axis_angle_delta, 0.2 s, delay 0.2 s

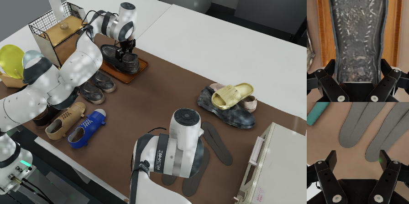R 314 -293 131, 0 0 -100, 60 -80 0, 74. L 746 276 92, 1 16 -99, 100 -8 0, 87. Camera -6 -375 965, 51 31 -80, 52 -85 1

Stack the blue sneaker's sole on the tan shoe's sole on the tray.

right position: 0.0 0.0 0.0; rotation: 0.81 0.56 -0.19 0.1; gripper: 7.4
left position: 0.0 0.6 0.3; rotation: 0.99 0.04 0.10 1.1; gripper: 8.8
